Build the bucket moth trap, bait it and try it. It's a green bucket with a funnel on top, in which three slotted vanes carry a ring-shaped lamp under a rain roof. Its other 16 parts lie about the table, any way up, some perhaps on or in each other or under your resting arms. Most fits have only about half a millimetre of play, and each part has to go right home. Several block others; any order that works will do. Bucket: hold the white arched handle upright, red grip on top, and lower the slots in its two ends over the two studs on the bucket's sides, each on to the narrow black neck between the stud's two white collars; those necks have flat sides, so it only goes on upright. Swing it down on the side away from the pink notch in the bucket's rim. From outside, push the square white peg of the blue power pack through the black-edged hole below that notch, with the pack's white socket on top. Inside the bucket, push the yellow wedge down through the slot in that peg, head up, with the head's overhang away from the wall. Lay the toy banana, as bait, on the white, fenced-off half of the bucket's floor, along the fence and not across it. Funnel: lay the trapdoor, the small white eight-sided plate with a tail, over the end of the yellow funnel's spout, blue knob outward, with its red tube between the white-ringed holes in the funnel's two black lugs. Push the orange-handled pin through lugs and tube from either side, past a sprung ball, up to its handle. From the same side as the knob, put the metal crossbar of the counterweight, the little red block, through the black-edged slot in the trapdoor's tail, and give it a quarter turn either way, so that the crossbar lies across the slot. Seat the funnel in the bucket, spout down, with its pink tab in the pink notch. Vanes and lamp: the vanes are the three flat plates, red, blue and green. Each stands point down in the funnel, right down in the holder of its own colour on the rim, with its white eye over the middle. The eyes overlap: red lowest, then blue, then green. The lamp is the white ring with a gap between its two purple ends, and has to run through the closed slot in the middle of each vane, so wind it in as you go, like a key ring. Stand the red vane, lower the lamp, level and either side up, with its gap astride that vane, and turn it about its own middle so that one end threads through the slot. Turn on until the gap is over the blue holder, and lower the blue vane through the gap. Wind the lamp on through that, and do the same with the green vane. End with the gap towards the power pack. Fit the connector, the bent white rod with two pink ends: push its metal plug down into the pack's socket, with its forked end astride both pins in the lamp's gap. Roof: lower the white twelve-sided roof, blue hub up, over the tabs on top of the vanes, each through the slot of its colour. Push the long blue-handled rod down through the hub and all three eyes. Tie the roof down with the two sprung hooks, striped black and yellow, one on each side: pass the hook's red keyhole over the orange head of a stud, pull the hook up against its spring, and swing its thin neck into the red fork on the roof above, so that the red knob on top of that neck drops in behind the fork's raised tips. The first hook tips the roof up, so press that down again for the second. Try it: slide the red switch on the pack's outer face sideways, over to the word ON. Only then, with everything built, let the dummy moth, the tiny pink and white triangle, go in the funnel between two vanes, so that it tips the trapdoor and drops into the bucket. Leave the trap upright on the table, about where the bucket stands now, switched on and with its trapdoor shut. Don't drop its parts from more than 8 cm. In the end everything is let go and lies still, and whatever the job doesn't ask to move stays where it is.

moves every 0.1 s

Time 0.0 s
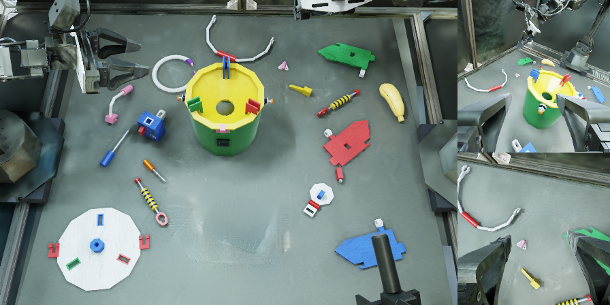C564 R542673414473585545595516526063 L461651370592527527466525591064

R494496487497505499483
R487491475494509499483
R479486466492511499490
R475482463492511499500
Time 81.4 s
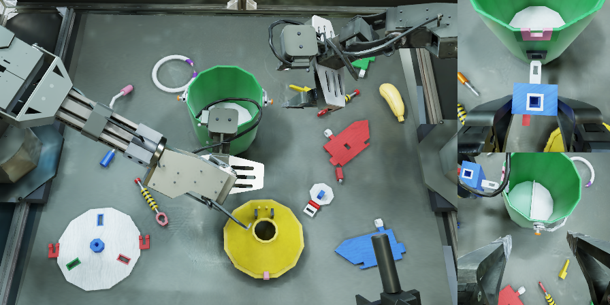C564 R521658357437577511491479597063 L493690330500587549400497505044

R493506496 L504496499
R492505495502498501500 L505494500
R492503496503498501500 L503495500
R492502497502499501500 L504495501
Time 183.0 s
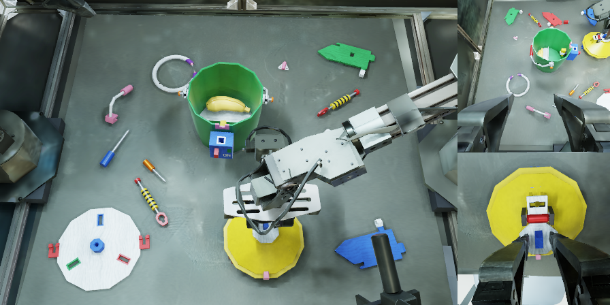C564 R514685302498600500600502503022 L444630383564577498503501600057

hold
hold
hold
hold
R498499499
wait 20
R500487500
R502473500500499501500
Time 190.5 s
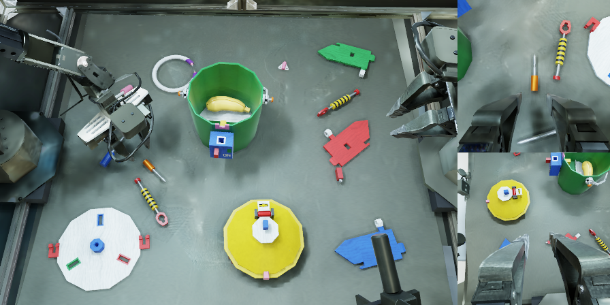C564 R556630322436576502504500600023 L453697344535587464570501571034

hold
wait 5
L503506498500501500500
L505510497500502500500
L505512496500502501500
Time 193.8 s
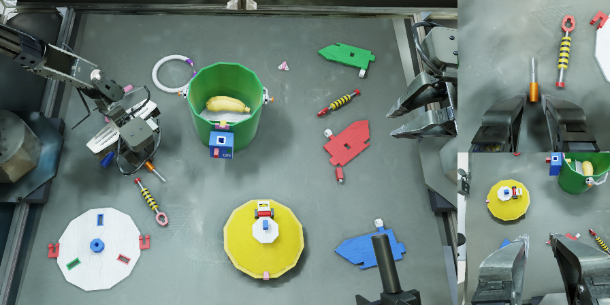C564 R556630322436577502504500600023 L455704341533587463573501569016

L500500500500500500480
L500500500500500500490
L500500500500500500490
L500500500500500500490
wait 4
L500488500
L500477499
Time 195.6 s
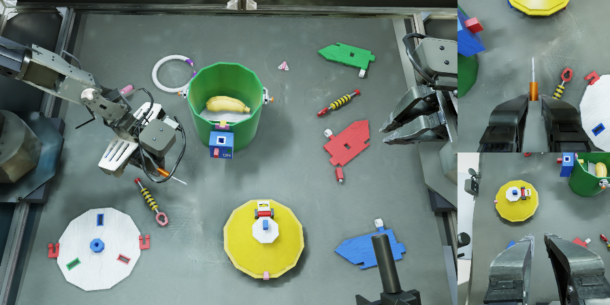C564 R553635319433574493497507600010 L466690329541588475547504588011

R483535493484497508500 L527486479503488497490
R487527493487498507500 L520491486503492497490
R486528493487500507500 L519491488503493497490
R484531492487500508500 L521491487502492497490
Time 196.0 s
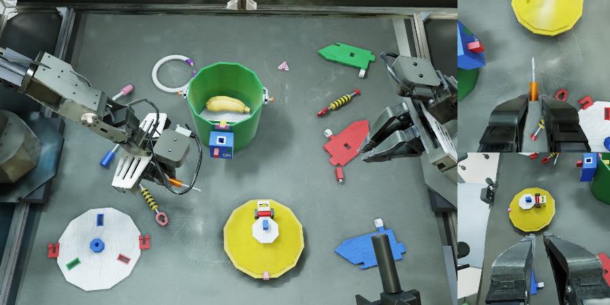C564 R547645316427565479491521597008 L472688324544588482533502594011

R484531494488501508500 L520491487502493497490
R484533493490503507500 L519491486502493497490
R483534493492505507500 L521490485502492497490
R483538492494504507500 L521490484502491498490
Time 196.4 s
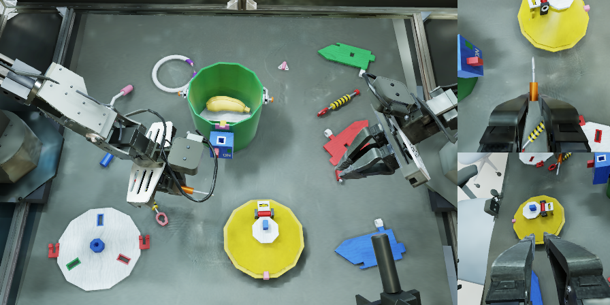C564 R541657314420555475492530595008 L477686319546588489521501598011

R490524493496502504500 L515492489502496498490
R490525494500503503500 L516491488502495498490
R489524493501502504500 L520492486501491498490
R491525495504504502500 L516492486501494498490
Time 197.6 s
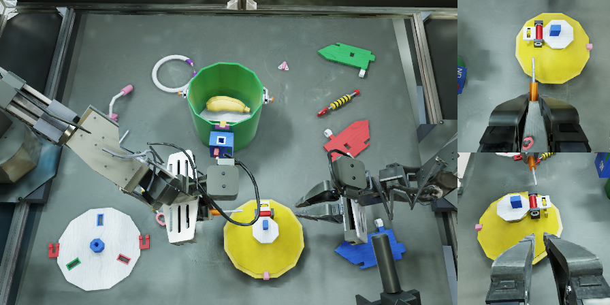C564 R527684309414551500502504600008 L490687308546588503495499600011

R490505498504502502500 L508498498
R490502500 L507497497
R489501500 L507496498
R490500501 L506496498
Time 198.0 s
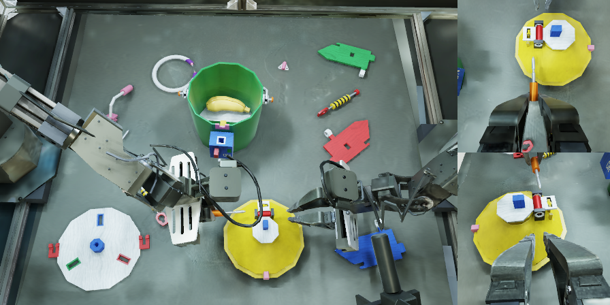C564 R525687307414551502502500600008 L491688308547588504495498600011

R491500502 L507495498
R490499503 L506496498
R490499503500502502500 L507495498
R492497504 L506496498
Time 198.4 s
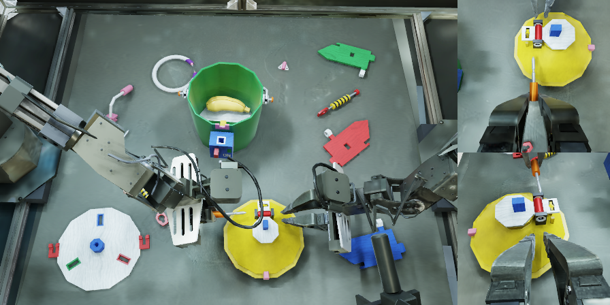C564 R522689307414551502502499600008 L491689308547588504495498600011

R495496503 L506494498
R497496503 L505494498
R497494503 L505493499
R498494503 L505493499
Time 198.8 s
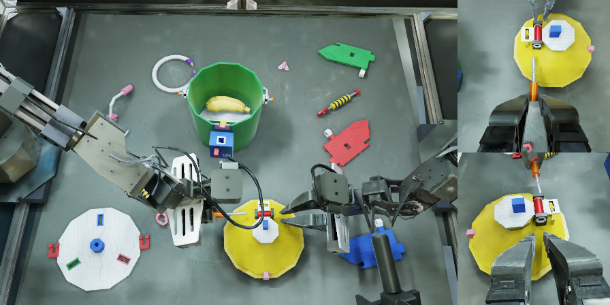C564 R522689307414551503502499600008 L492689308547588504495498600011

R498494503 L504494499
R498495503 L503495499
R498495501 L502495499
R499497501 L501497500
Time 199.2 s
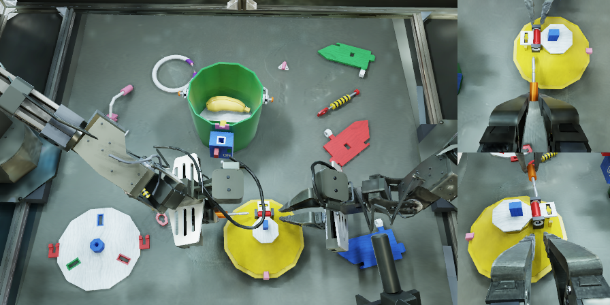C564 R521688308413550503504499600008 L493688308548588503496499600011

L500497500
L500497500
hold
hold
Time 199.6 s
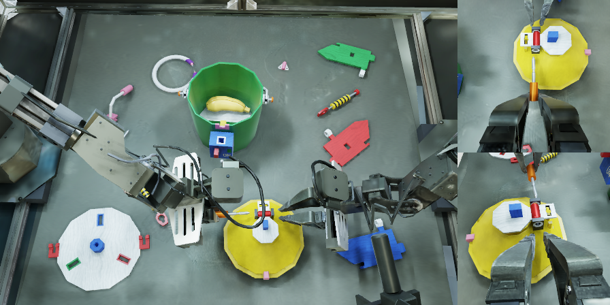C564 R521688308413550503504500600008 L493687308549587503496499600011

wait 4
L501501500
L502500500
L503499500
L502499500
L502501500
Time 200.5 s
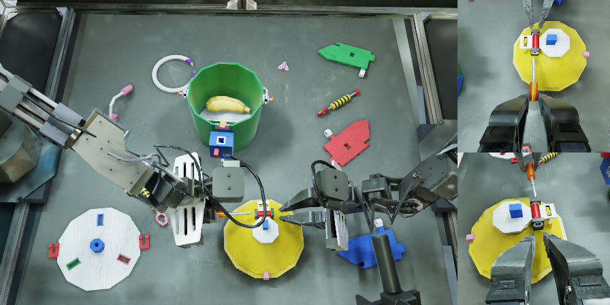C564 R521688308413550503504500600008 L493686307549587503495499600011

L502501500
L501502500
L501502501
L501503501
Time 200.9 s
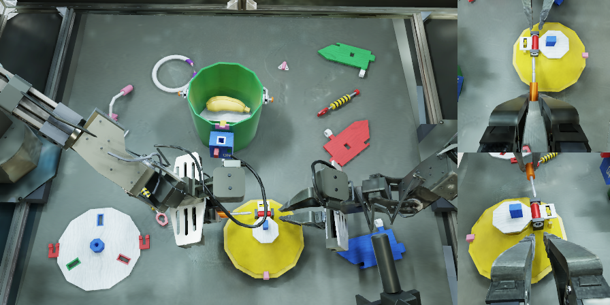C564 R521688308413550503504500600008 L494686307549587503496500600011

L501503501
L500503501
L500503501
L500503501
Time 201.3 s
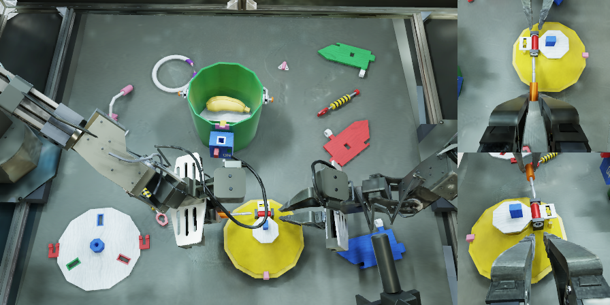C564 R521688308413550503504500600008 L494686307549587503496499600011

L500502501
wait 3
L500500501
L501500501
L502499500
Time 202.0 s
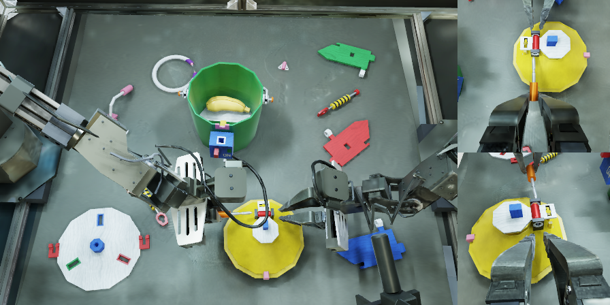C564 R521688308413550503504500600008 L494686307549587503495499600011

hold
L501500499
hold
L502499500
hold
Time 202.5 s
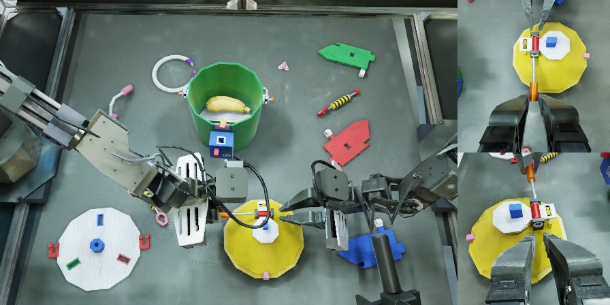C564 R521688308413550503504500600008 L494686307549587503496499600011

L501501501
L502500500
L502500500
L502500501
L503500501
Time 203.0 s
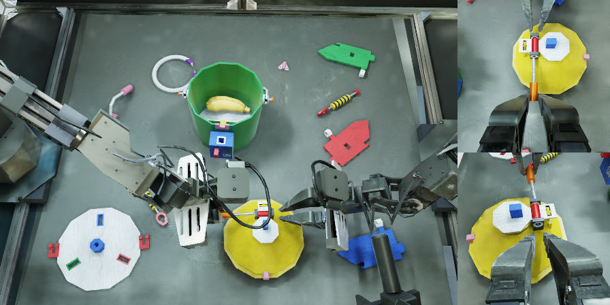C564 R521688308413550503504500600008 L495686307549587503496499600011

L503500501
L503500500
L503500500
L504500501
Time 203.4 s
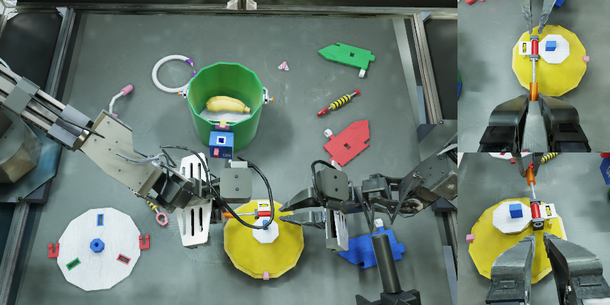C564 R521688308413550503504500600008 L496686307549587503496499600011

L504500501
L503499501
L504500501
L503500501
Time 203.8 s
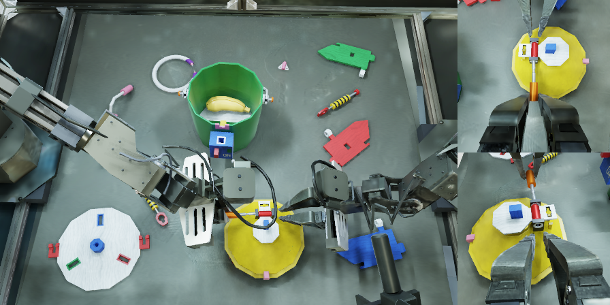C564 R521688308413550503504500600008 L497686307549587503496499600011

L504500501
L503500501
L503500501
hold
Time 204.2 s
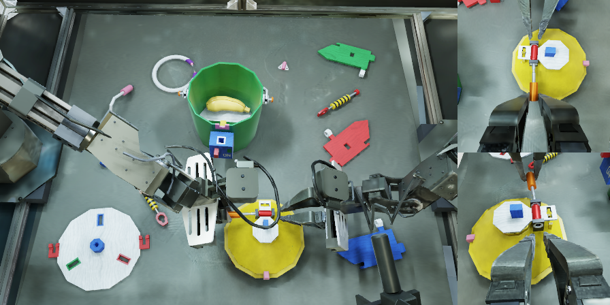C564 R521688308413550503504500600008 L498686307549587503496499600011

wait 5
R499500500
R498500500
R495499500 L501500500
R494499500500501500500 L502500501
R495499499 L503500501
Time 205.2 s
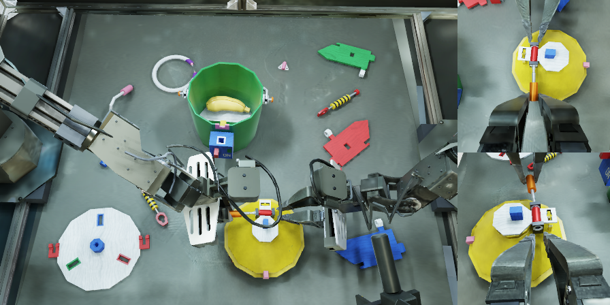C564 R520687309413550504504500600008 L499686307549587503496499600011

R497501499 L504499501500501499490
R498501499 L504500500
R498500499 L505500499
R498500498 L505499498
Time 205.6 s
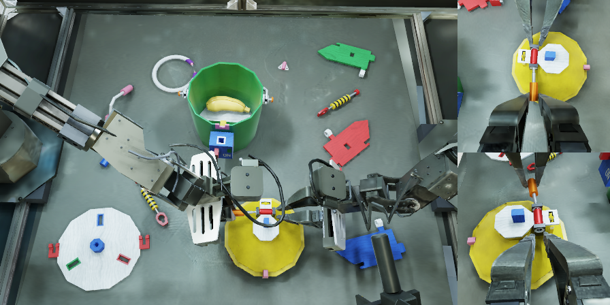C564 R520687309413550504505500600008 L500686308549587503496499600011

R498501499 L505499498
R499501499 L505499498
L506499498
L506499499
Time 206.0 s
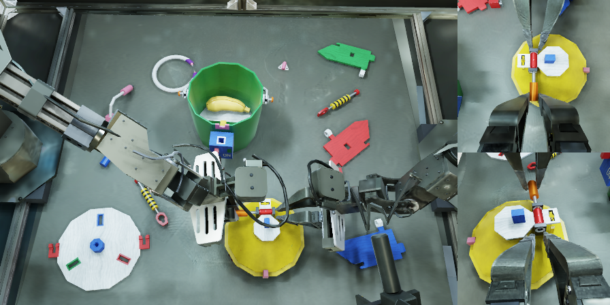C564 R520688308413550504505500600008 L502686308549587503496499600011

L505499499
L504499499
L504499498
L504500498
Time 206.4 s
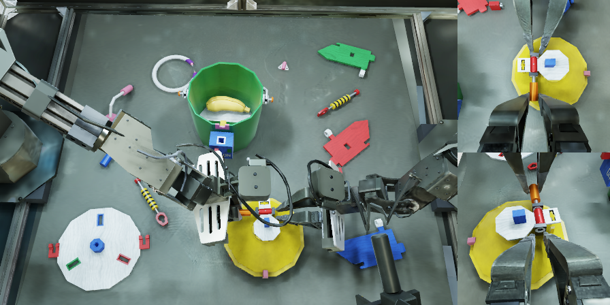C564 R520687308413550504505500600008 L503686308549587503496499600011

L504499498
L504499498
L504500498
R499500500 L505499498
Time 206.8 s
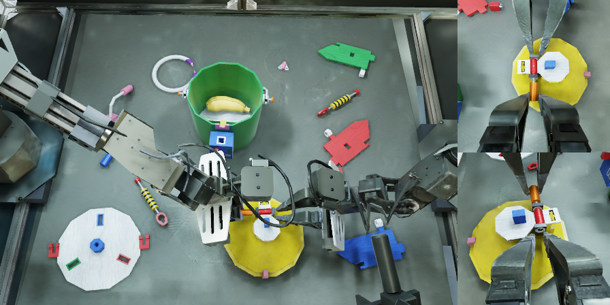C564 R520687308413550504505500600008 L504686308549587503497498600011

L506499499
L506499499
L506499499
L506499499
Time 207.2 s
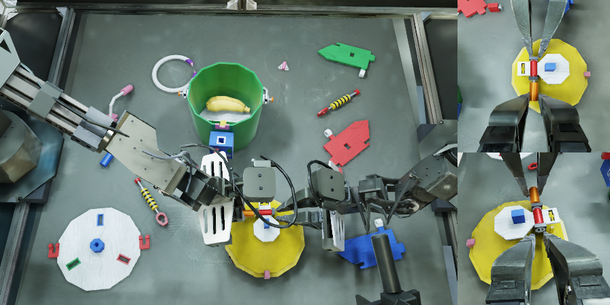C564 R520687308413550504505500600008 L505686308549587503497498600011

L505499499
L502499499
L502499499
L502499498
L502499499
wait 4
R501500500
R503500500
R505500500
R506500501
R507500501
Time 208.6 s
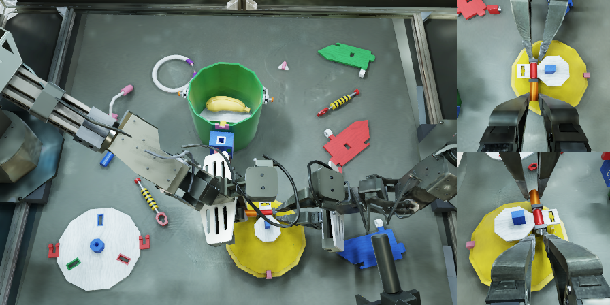C564 R520687308413550504505500600008 L506686308549587503497499600011

R507500502
R507501502
R506500501
R505500500 L498499498
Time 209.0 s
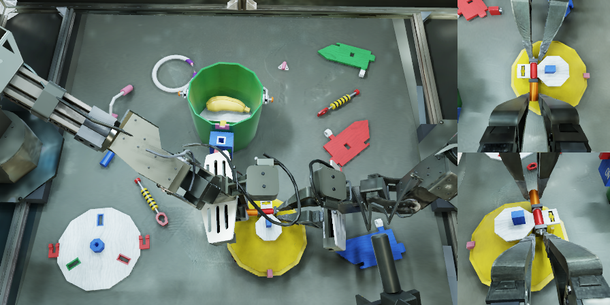C564 R520687309413550504505500600008 L506686308550587503496499600011

R505500500 L498500498
R505501501 L499500498
R504501500 L498500498
R503500500 L498500499
R502500499 L499499499
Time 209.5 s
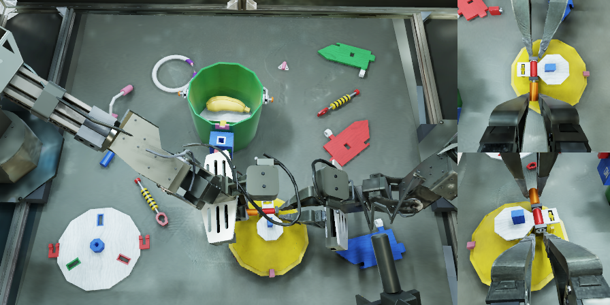C564 R521687309413549504505500600008 L506686308550587503496499600011

hold
hold
hold
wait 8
R499501501500498499500 L499500501500499501490
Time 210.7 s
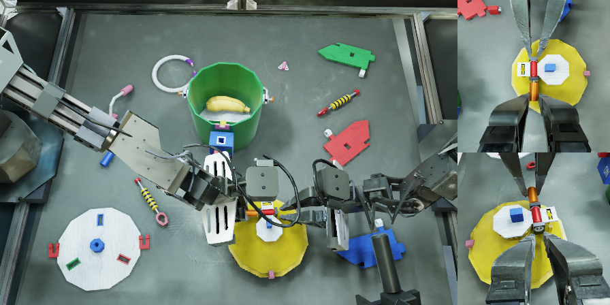C564 R521687308413550504504500600008 L506686308549587503496499600011

R498500502500496500500 L497500501500499502490
R497500503500497500500 L498500501
R498499504 L501500500
R499499502 L503500501
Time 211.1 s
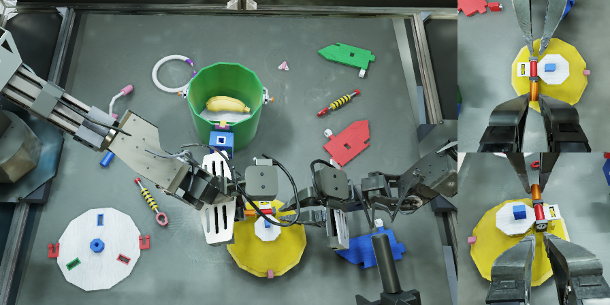C564 R521688308413550501501500600008 L505686308548588503495499600011

R499499502 L505500501
R498499503 L506500501
R497499502 L506501502
R497499501 L506503501
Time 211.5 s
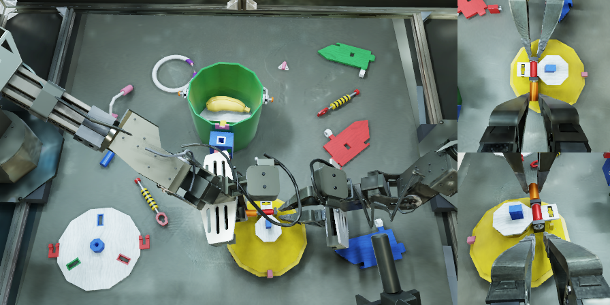C564 R521688309413550501501499600008 L506685307548588503496499600011

R498499501 L507503502
R498498500 L506503502
R498499500 L505503504
R497498500 L505502503
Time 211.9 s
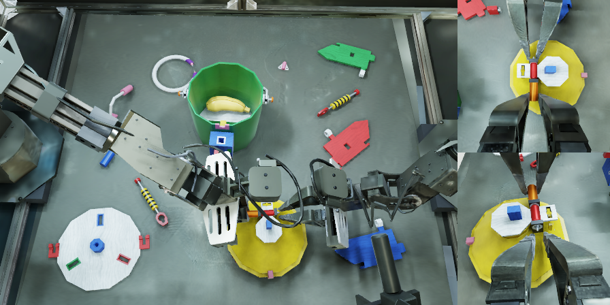C564 R521688309413550501501500600008 L506685307548588503496499600011

R498498500 L505503503
L504503503
R498498500 L504503503
R498498499 L503503504
R498498500 L503502503
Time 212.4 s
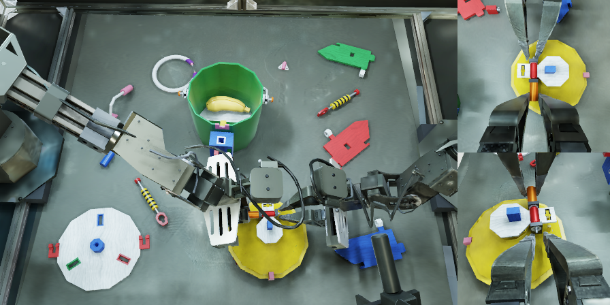C564 R521688309414551501501500600008 L507686307548588503496499600011

R498498500 L503501503
R498498500 L502500503
R498498500 L502500503
R498498499 L502499503
R498498500 L502500504
R498498500 L502500503
R498498500 L502499503
R498498500 L502500503
R499499500 L502500503
R498498500 L502500503
R500498501 L502500503
R503499500 L501501504
R504499501 L501500503
R505499500 L502499502
R506497500 L502500503
R508500502 L501501504
